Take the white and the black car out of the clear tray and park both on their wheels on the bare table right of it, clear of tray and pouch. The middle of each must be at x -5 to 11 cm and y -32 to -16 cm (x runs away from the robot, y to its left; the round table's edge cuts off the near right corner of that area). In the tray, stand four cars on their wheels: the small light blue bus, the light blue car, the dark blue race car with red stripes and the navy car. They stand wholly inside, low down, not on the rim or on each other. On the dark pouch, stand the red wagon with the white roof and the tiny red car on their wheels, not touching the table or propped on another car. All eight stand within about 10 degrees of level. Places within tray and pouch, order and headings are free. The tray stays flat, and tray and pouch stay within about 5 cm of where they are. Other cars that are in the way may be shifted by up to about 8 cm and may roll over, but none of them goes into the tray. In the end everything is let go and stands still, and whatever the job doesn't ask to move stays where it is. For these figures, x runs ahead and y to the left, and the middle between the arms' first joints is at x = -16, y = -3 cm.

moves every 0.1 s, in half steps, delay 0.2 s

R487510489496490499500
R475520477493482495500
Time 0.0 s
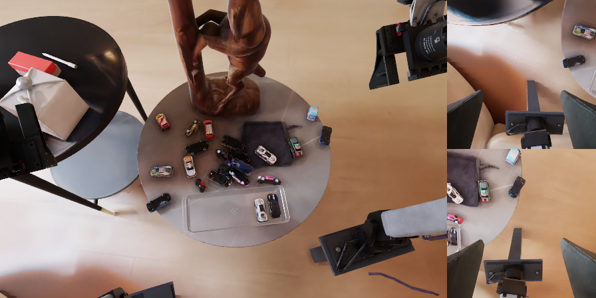C564 R586607346488588546596499526087 L414606295483587546596503528087

R444542450488460491494
R424554427486440486494
R410562413487426484493
R409566415490422483500
R408574416490420481493
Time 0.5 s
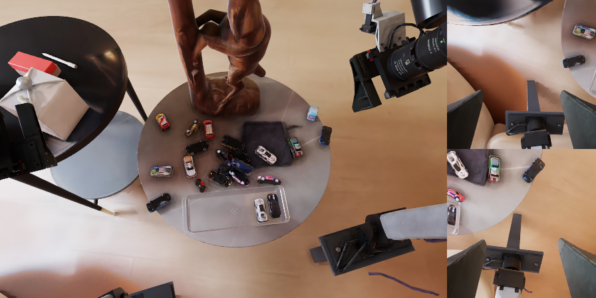C564 R575617337484593532588499547081 L414606295483587546596503528087

R410578417491420479495
R412580418492422477494
R415580421494424478500
R417584426494428476500
R420590430493430474500
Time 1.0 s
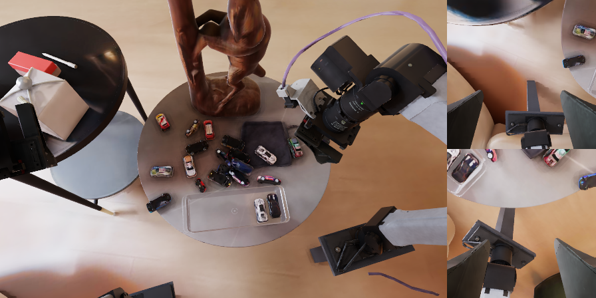C564 R553635316484598511548498588072 L414606295483587546596503528087

R427588435495434474500
R430582438496436477500
R446574453498448482500
R458570466501458487500
R479562483501474492500
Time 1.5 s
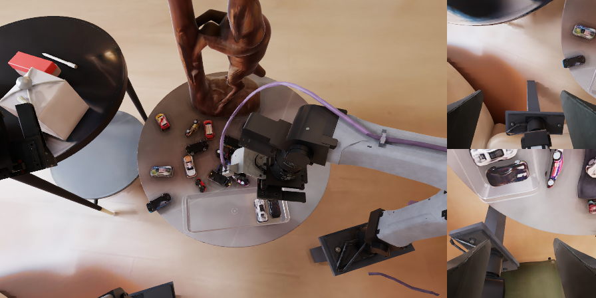C564 R536653300498600500503500600071 L414606295483587546596503528087

R490556494501484496500
R500544500501490498500
R500532500501494498500
R500518500501494498500
R497510501
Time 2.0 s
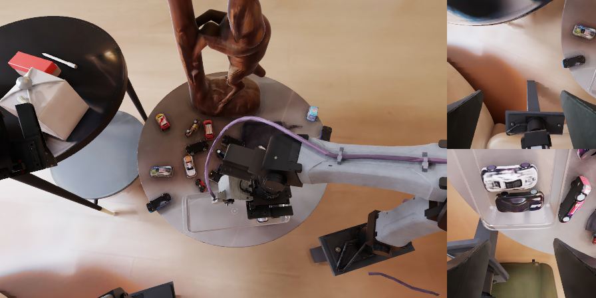C564 R532665296502600500490500600071 L414606295483587546596503528087

R497506501
R496504500
R496504500
R497504501
hold
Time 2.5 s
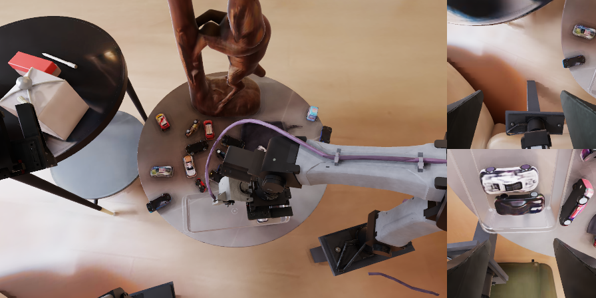C564 R533667296502600500489500599071 L414606295483587546596503528087

hold
hold
hold
R499504497
R499506497500498500500
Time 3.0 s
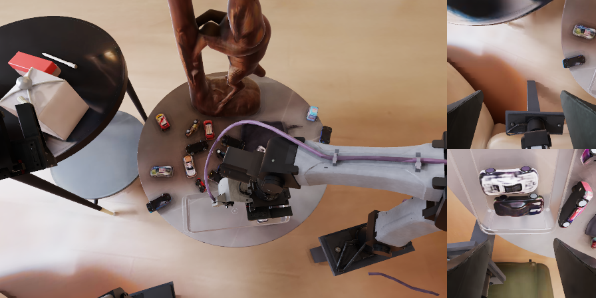C564 R532667296502600501488500599071 L414606295483587546596503528087

R498514495
R498522493498496499500
R500528494
R502532494
R501536496
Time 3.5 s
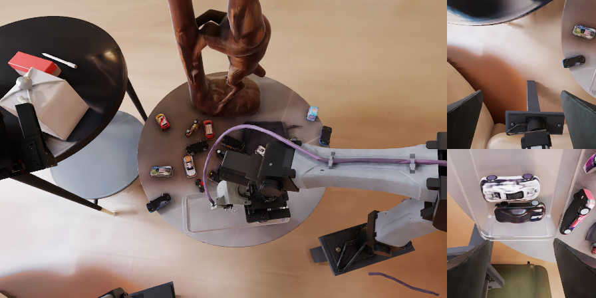C564 R531670296502600501486499599071 L414606295483587546596503528087

R503540497
R505542498
R505540498
R503528497
R503518497
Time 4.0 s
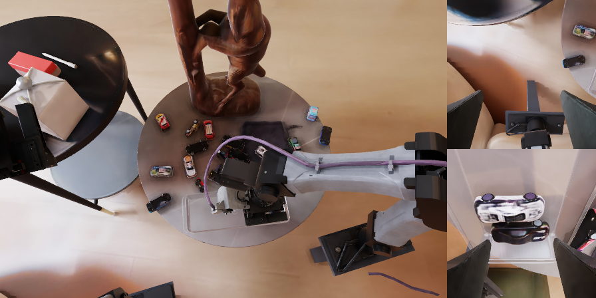C564 R531679295502600501485499599071 L414606295483587546596503528087

R501508498
R501504498
hold
hold
hold
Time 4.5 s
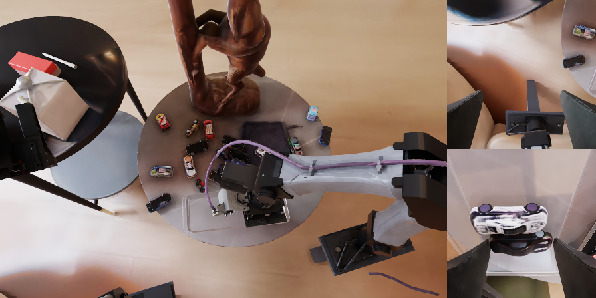C564 R532681295502600501485500599071 L414606295483587546596503528087

R501500498500500500460
R501500498500500500460
R501500498500500500460
R501500498500500500460
R501500498500500500460
hold
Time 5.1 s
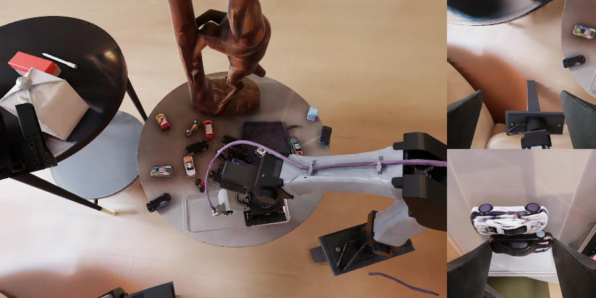C564 R532682295502600501485500599067 L414606295483587546596503528087

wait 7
R492492503501500503490
R485484505502500505490
R471456508503500510490
R458430509505500515490
R449404510505500515490
R446390511505502515490
R466404516503500510490
R485424522502500505490
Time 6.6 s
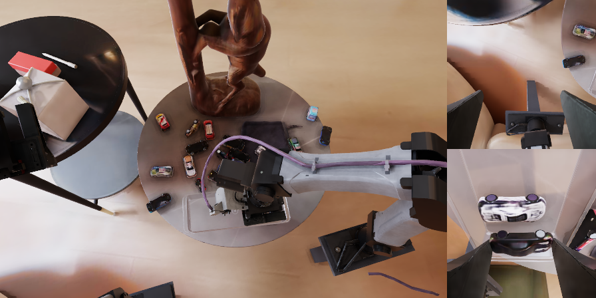C564 R530675295504600500484500599067 L414606295483587546596503528087

R529442541503492503490
R561450563504486506490
R594460582503480508490
R621478585504472501490
R621498580503468499490
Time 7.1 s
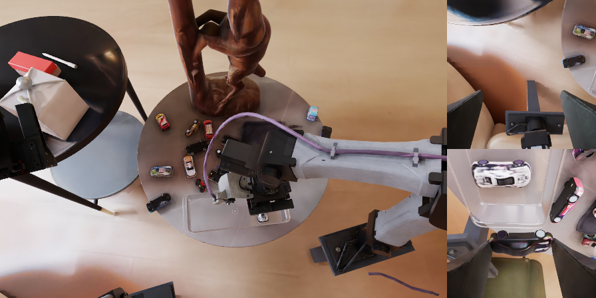C564 R535665301504600500482501598067 L414606295483587546596503528087

R614510575503466497490
R587516562503468499490
R563520553504470501490
R535524536504476501490
R519528523504484501490
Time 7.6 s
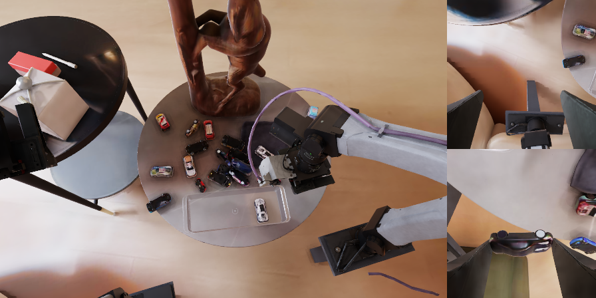C564 R559668314507600500472502596067 L414606295483587546596503528087

R507532514504490501490
R505538509
R506542507
R507542505
R507530505
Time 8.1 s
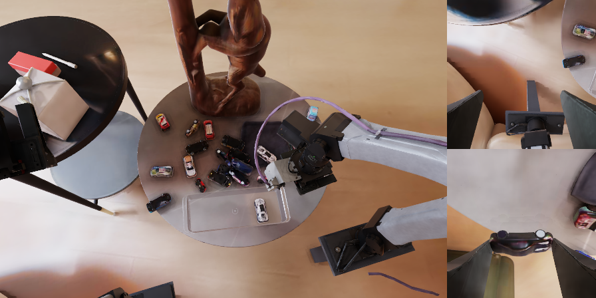C564 R562676317505600503464499593067 L414606295483587546596503528087

R507518505
R503506508
R503500508
R503498510
R503498510
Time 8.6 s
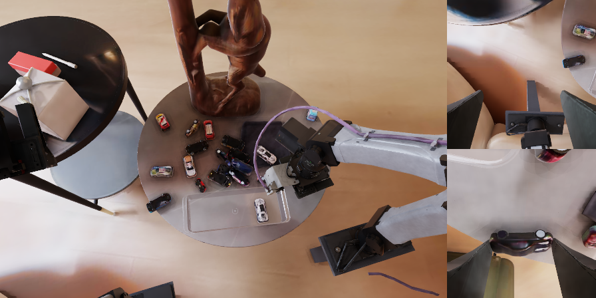C564 R563682316506600502463500593067 L414606295483587546596503528087

R503498510
R503498510
R500498506
R498496506
R498496506
R498496506
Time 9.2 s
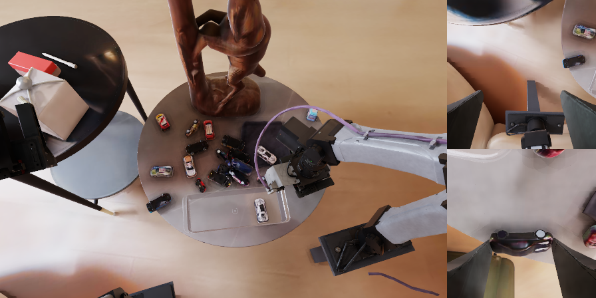C564 R563682316506600502464501593067 L414606295483587546596503528087

R496496505
R496496505
R497496503
R496496505
R496496505
R496496505
R497498503
hold
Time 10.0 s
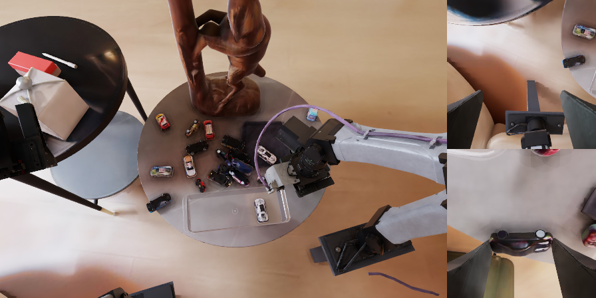C564 R563682317506600502464500593067 L414606295483587546596503528087

hold
hold
R500500500500500500517
R501500498500500500517
R501500498500500500515
hold
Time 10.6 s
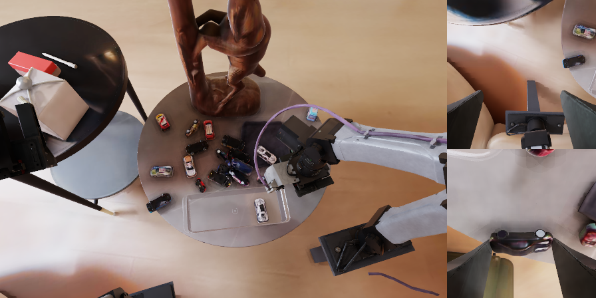C564 R563682317506600502464500593075 L414606295483587546596503528087

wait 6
R494492504501500503500
R490484509504500506500
R482456519508500507500
R478430523511500511500
R478412523509500510500
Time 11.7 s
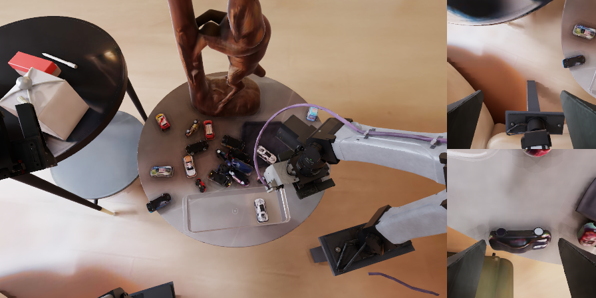C564 R563681318505600502464500593082 L414606295483587546596503528087

R483410517504500506500
R484432507500506500500
R482452502498514499500
R469468486500538500492
R457478472500558500492
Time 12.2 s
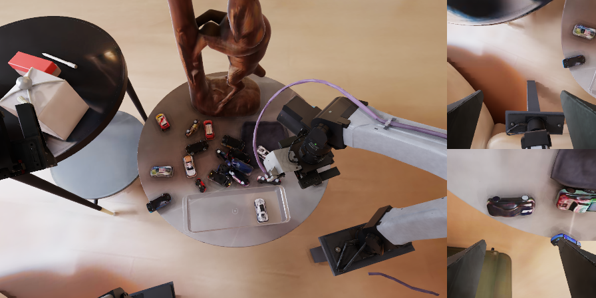C564 R560665320504600504464498593082 L414606295483587546596503528087

R447484460501578503487
R443484454501590503492
R440486450500598504488
R437488447500602504492
R435492446500606504488
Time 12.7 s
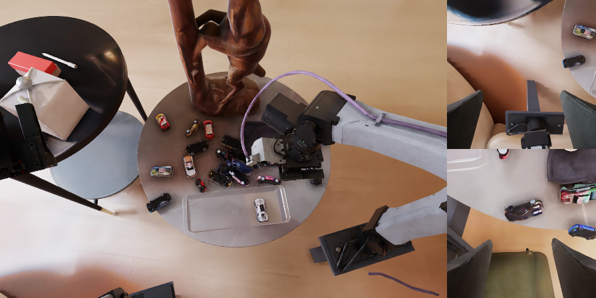C564 R550660315505600503505497600064 L414606295483587546596503528087

R434494444499606504492
R434496444498606506490
R432496443498606506494
R431496445498606506495
R430498444496606505500
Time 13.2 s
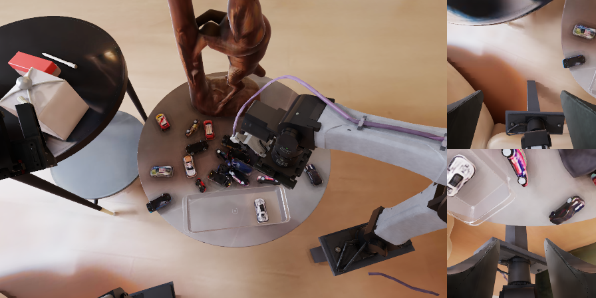C564 R540659308504600502556495583049 L414606295483587546596503528087

R433504446497602503500
R434506448497600503500
R445516459497582503500
R456524470497566503500
R471538482497544501500
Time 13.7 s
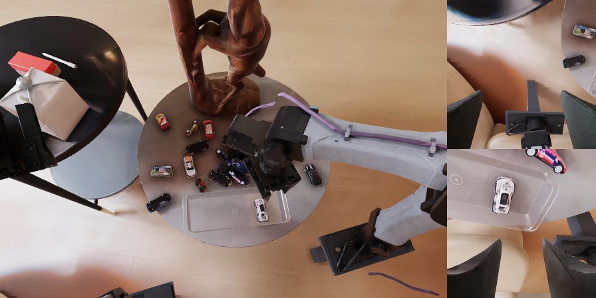C564 R530659299503600500593497538046 L414606295483587546596503528087

R487552484496526499500
R502554484494514493500
R509546482494508493500
R508530484494504493500
R508522486496502494500
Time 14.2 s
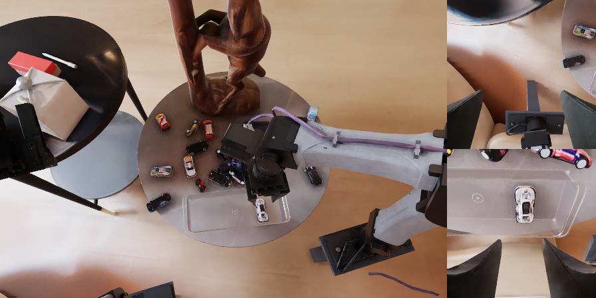C564 R525664298500600500599500516046 L414606295483587546596503528087

R508518486496502494500
R508518486495502496500
R507518488495502496500
R508518486495502496500
R506514490
R503508493
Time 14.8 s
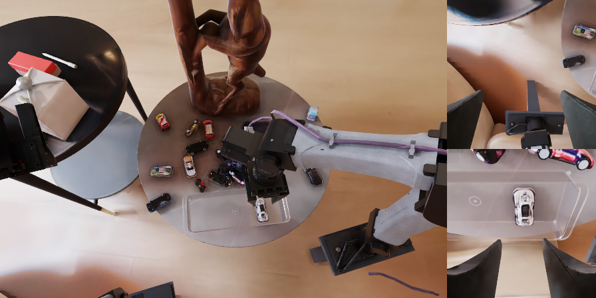C564 R525666297501600499599499515046 L414606295483587546596503528087

R501504496
hold
hold
hold
hold
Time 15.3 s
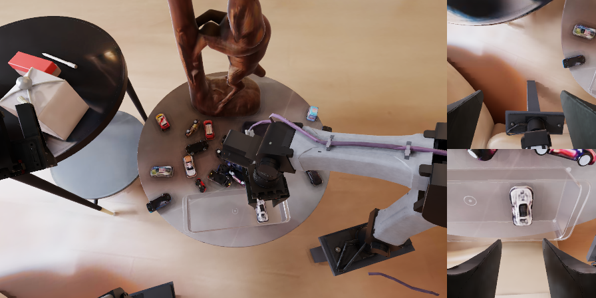C564 R526668296502600498599498514046 L414606295483587546596503528087

R500510500
R500520500500498500500
R503540499501496498500
R503556497
R507558498
R509554499
R506536500
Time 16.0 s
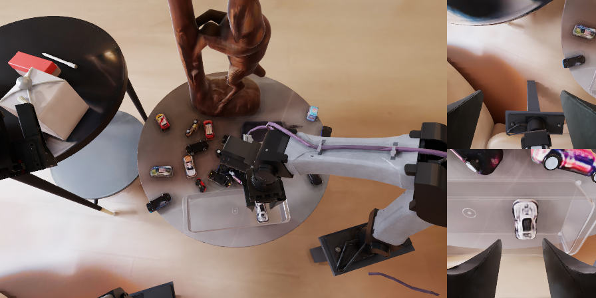C564 R525675296501600498599499515046 L414606295483587546596503528087

R506524502
R504510501
R501504503
hold
hold
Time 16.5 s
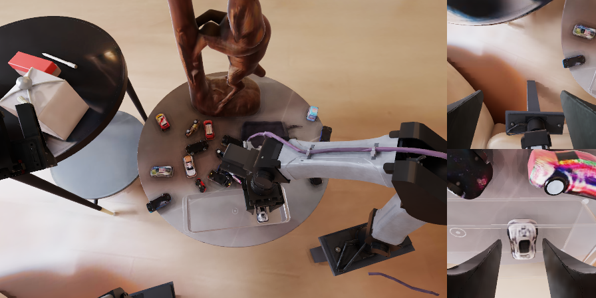C564 R526681295502600498599498515046 L414606295483587546596503528087

hold
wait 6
R501500503500498500460
R501500503500498500460
R499498502500500500474
R499498502502500501473
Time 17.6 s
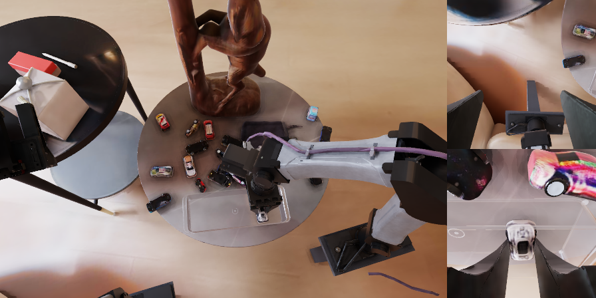C564 R526682295502600498599498516027 L414606295483587546596503528087

R499498502502500501473
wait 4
R491490505503500503490
R486480509504500506490
R477450515504500510490
R469422520506500513490
R467402519506500513490
R471394514504500512490
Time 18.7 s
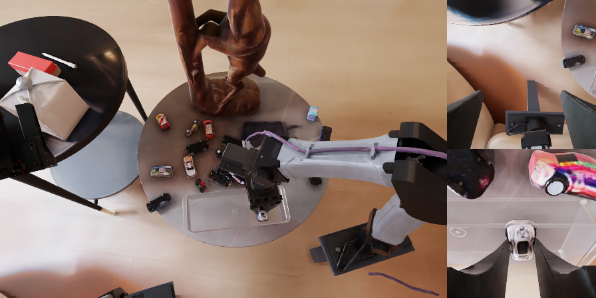C564 R525680296503600498599497517028 L414606295483587546596503528087

R491412518500498506490
R509434521499496502490
R554452543499488504490
R590460561500482506490
R619478569500476506490
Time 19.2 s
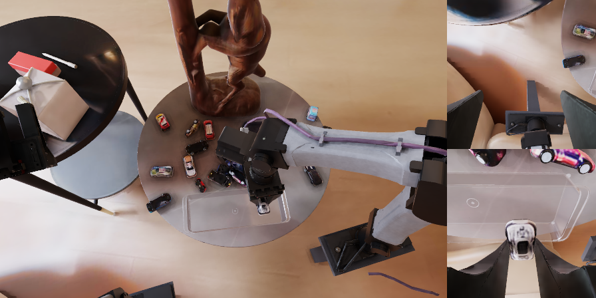C564 R525666299505600498598496519028 L414606295483587546596503528087

R635502560499468502490
R616524544497468501490
R591530536497468501490
R555534519499474504490
R533536509499482504490
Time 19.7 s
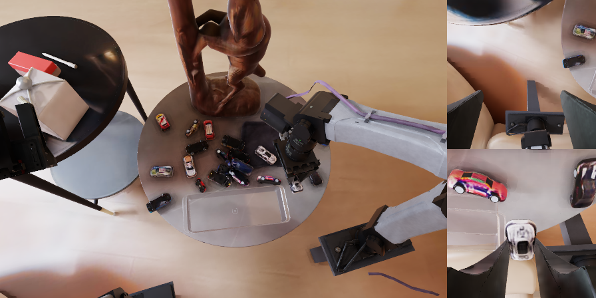C564 R548666312504600498596497528028 L414606295483587546596503528087

R518540498499490504490
R510544496497494503490
R509548493
R508552490
R511542489493502497490
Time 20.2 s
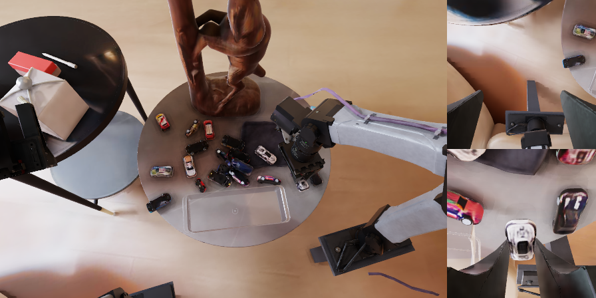C564 R552675315502600501593498537028 L414606295483587546596503528087

R509528488494502500490
R507514492
R505508493
R505506493
R505506493
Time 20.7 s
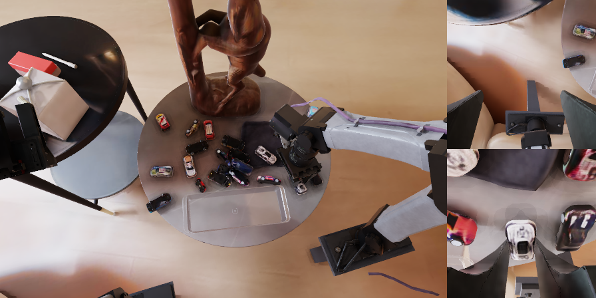C564 R553680314502600500593498538028 L414606295483587546596503528087

R505506493
R505506493496502500490
R504504495
R500502496
R500502496
hold
